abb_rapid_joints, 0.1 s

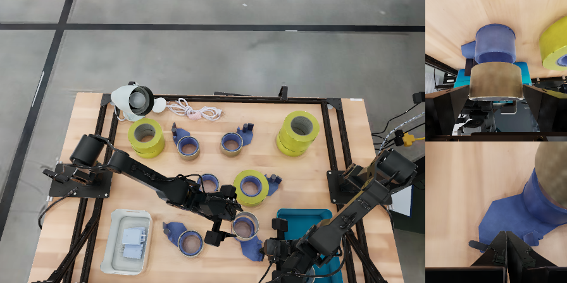R joints 49 104 58 -19 26 45, -235 -139 62, 3 58 -81, 100 -6 -1, 0. L joints -16 114 71 3 0 -1, -157 -51 107, -22 -73 -65, 96 -28 0, 76. Camera -305 20 1040, 42 1 -91, 2 -100 0
T_ROB_R: MoveAbsJ [48.8,104.5,57.9,-18.9,26.4,45.4], vmax, fine, tool0;
T_ROB_R: g_MoveTo 0.0;
T_ROB_L: MoveAbsJ [-16.0,114.2,71.4,3.3,-0.4,-0.6], vmax, fine, tool0;
T_ROB_L: g_MoveTo 76.1;

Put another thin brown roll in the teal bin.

T_ROB_R: MoveAbsJ [49.4,101.6,61.5,-27.2,27.5,48.6], vmax, fine, tool0;
T_ROB_L: g_MoveTo 35.6;
